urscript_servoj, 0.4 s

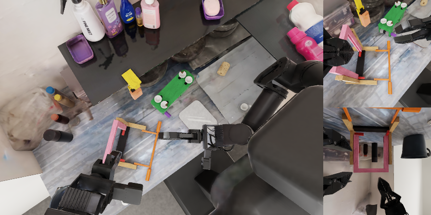R joints -39 -30 122 -110 45 53 -33, 234 127 173, 59 81 -4, 2 3 100, 51. L joints 94 67 72 -139 -24 -17 -45, 263 298 250, 29 -30 -91, -63 66 -42, 0. Camera 188 155 950, 18 -12 -98, -56 -83 0
servoj([-0.6764, -0.5161, 2.1358, -1.9248, 0.7932, 0.9297, -0.5732]) # right
rq_move(129) # right
servoj([1.6387, 1.1648, 1.2632, -2.4299, -0.4193, -0.2957, -0.7803]) # left
rq_move(255) # left

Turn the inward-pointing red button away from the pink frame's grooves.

servoj([-0.6773, -0.5161, 2.1358, -1.9240, 0.7929, 0.9297, -0.5738]) # right
rq_move(125) # right
servoj([1.6534, 1.2006, 1.2170, -2.3972, -0.4659, -0.2743, -0.7314]) # left
